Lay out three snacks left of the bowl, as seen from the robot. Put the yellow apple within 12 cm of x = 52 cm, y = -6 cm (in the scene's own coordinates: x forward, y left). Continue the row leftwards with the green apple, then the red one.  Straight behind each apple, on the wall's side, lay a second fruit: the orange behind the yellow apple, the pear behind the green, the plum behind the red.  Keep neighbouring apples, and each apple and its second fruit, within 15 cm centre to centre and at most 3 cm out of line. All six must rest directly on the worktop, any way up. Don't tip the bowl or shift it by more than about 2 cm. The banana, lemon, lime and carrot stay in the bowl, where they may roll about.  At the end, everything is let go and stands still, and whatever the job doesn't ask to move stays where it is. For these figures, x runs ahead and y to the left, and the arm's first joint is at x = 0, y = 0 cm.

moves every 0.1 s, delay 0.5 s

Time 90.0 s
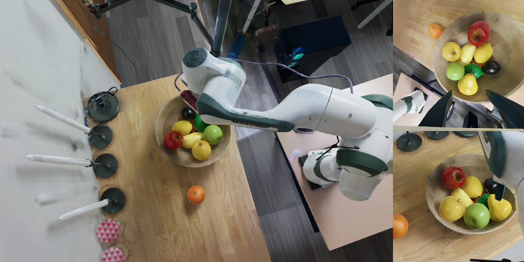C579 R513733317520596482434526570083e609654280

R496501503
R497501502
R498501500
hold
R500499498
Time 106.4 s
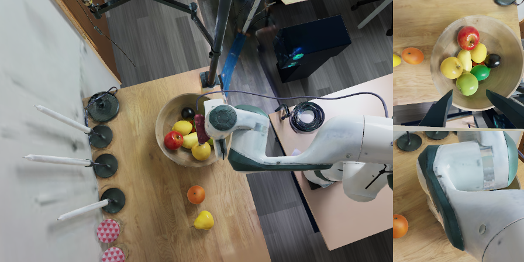C579 R516736296502600504483496598083e630644268

R495500496495498502500
R494500496495498502500
R494500496495498502500
R495499497496498501500
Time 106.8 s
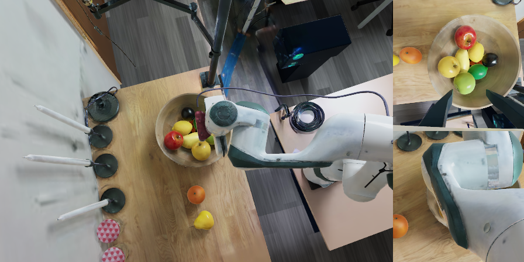C579 R517735298502600504484496599083e630644268

R495500498497499501500
R496501499
R497502499
R497502499
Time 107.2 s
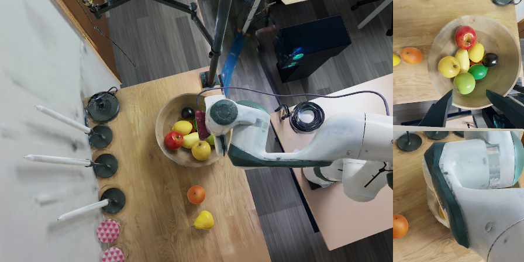C579 R517735298501600503483497599083e630644268

R497502499
R498501499
R498501499
hold
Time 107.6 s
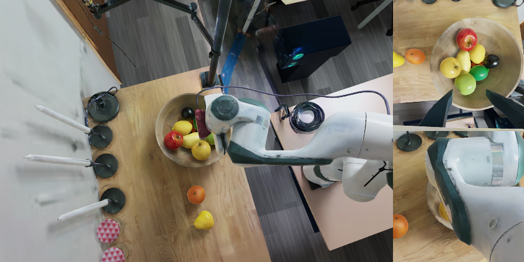C579 R516734297500600500482500598083e630644269

hold
hold
hold
hold
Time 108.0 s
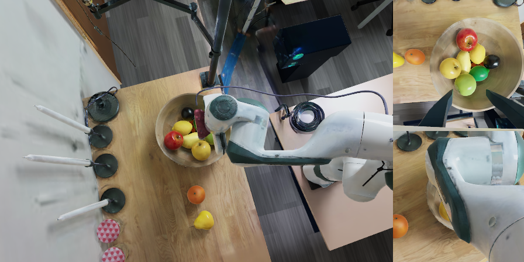C579 R515735297500600499482501598083e630644269

R500512499
R499524498
R499537497
R500545497
R502545498
R503541498
R504531498
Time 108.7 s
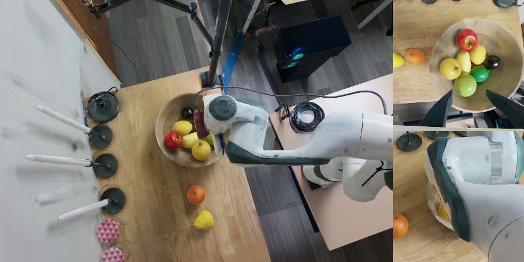C579 R515736297500600499482501598083e629644269

R504523498
R505514498
R505509498
R506509498
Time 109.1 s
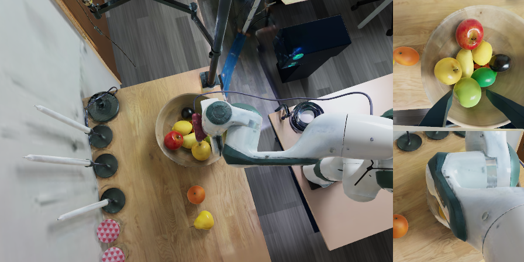C579 R514748297501600500481501598083e625646270

R506509498
R506509498
R506509498
R506509498
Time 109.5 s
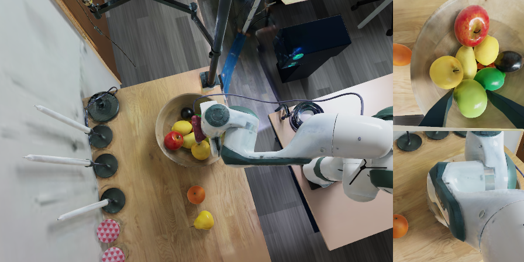C579 R513754297501600500481501598083e622646270

R506509497
R507508497500501499495
R506507497500500500495
R502501498500500500490
R503500498500500499495
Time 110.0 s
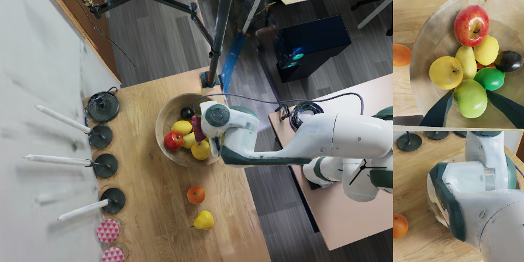C579 R513754297500600500481500598083e622646270

R504500498500500499490
R504500498500500499495
R504500498500500499495
R504490498500500499495
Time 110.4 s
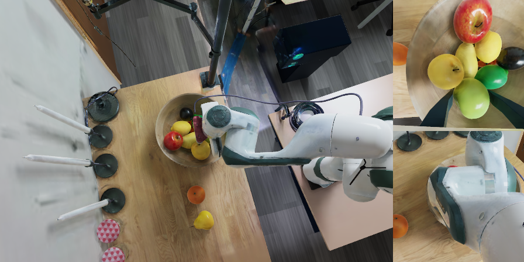C579 R514756297500600500481500598080e622646270

R503481498500500499505
R504462497
R503445497
R501431492
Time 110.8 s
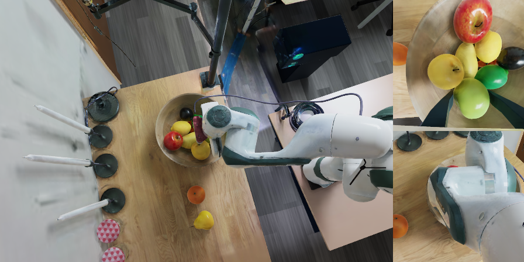C579 R514756297500600500481500598079e622646270

R499424487
R500428476
R502434468
R500454476
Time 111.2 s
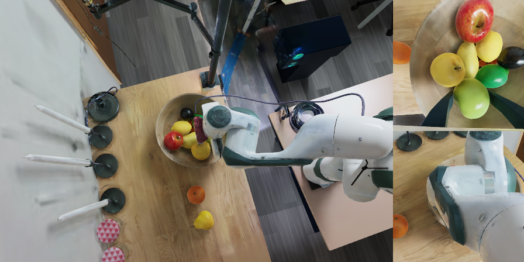C579 R516753295502600499481501598079e625646269

R497470488
R494482500
R493488507
R493490508
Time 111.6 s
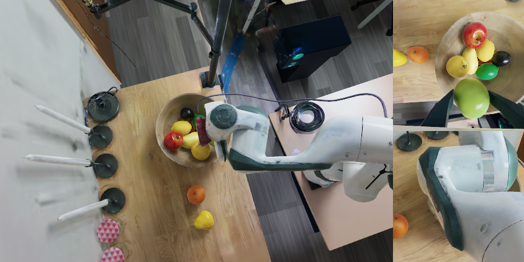C579 R518736290502600499482502598079e631644268

R493489508
R493490507
R494491507
R496495505
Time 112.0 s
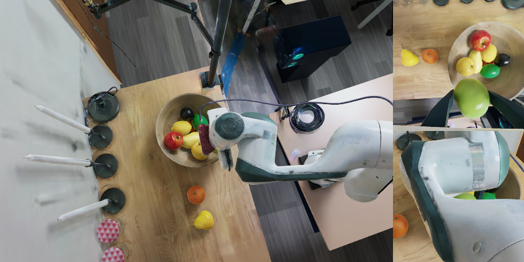C579 R519729283502600499481502598079e636643266

R497499503
R498502502
R499503501
R499502501
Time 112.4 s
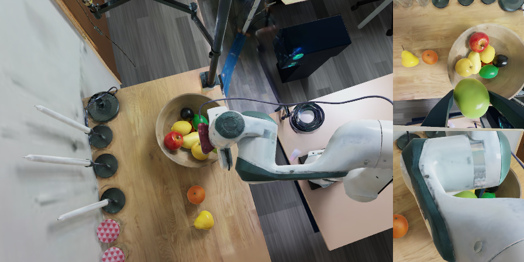C579 R518727285500600499482501598079e636643266

hold
hold
hold
hold
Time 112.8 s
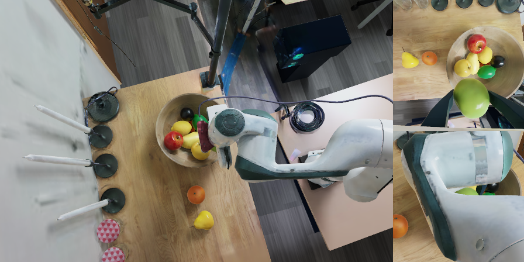C579 R518726285500600499482501598079e635643266

hold
hold
hold
hold
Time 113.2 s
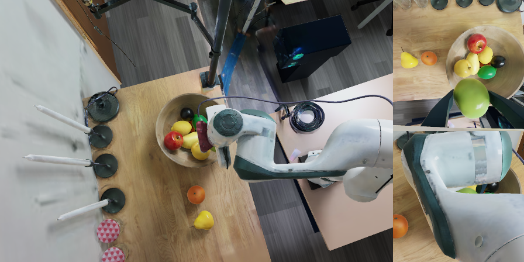C579 R517727285500600499482501598079e635643266

R505505486500504500500
R508510472500508500500
R511515460500511500500
R511513467500509501500
R513514465500509502500
R515513463500511503500
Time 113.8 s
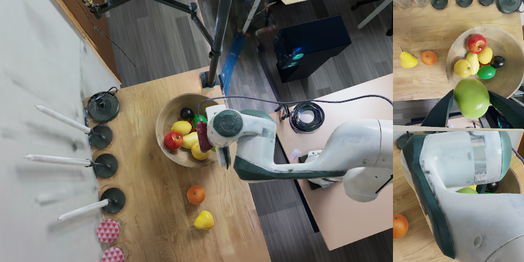C579 R517727285501600500482500598079e635643266

R517514458500513503500
R515510466500510503500
R516511464500510503500
R516512463500511503500
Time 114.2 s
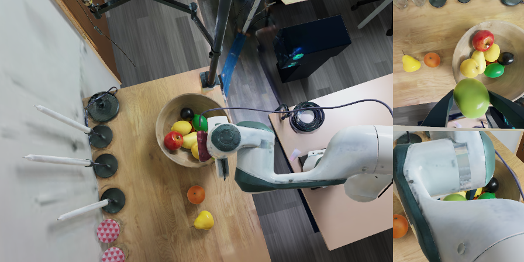C579 R518731275503600500491500600079e635643265

R516514458499513503500
R514511467499510503500
R515511465499510503500
R515512463499512503500
